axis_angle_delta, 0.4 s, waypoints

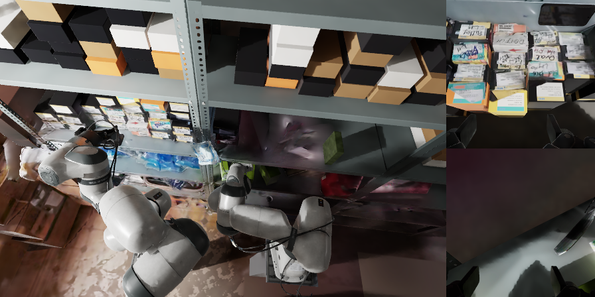R 585 -90 123, 83 -18 -52, -38 -88 -29, 89. L 348 522 685, 85 0 -52, 0 100 0, 89. Camera -181 19 1520, 49 2 -87, 7 -100 2

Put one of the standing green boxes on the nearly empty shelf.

right position: 0.0 -0.3 0.0; rotation: -0.88 -0.13 -0.46 0.3
